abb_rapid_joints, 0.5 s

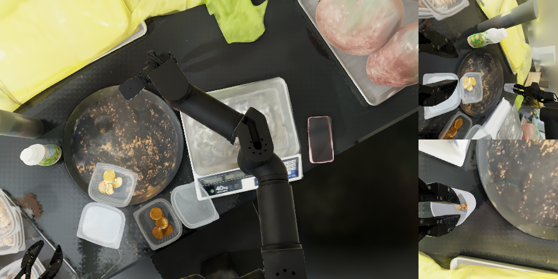R joints -77 -20 80 -54 13 24 72, 644 -162 75, 18 2 -98, 97 18 18, 20. L joints 36 22 57 -154 17 56 -73, 285 331 217, 62 -53 -58, -65 -76 0, 43. Camera 319 -188 1396, 5 -2 -100, -42 -91 0
T_ROB_R: MoveAbsJ [-76.8,-19.8,80.1,-54.0,13.1,23.5,71.5], vmax, fine, tool0;
T_ROB_R: g_MoveTo 20.0;
T_ROB_L: MoveAbsJ [35.8,22.2,57.5,-153.6,16.8,55.7,-72.6], vmax, fine, tool0;
T_ROB_L: g_MoveTo 43.4;

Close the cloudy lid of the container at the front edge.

T_ROB_R: MoveAbsJ [-80.3,-30.1,77.3,-75.0,11.2,33.8,80.2], vmax, fine, tool0;
T_ROB_R: g_MoveTo 19.6;
T_ROB_L: g_MoveTo 43.6;
